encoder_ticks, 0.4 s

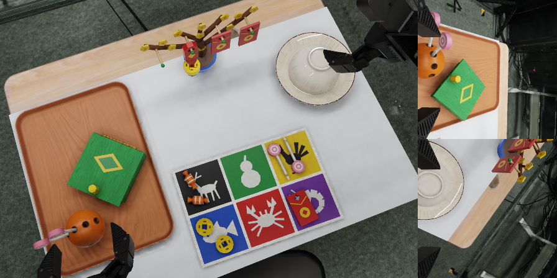R joints -25 -46 28 -109 -9 55 39, 568 -223 158, 51 35 -79, 78 -58 25, 108. L joints 78 20 -8 -146 18 1 38, 182 259 129, 74 26 -62, 34 -94 2, 100. Camera 150 39 877, 26 0 -96, -1 -100 0
1759,1530,2364,811,1950,2677,2493,108,2931,2273,1954,389,2256,2055,2480,100

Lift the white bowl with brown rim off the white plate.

1640,1517,2504,879,2016,2660,2610,108,2898,2266,1915,476,2275,2013,2519,100
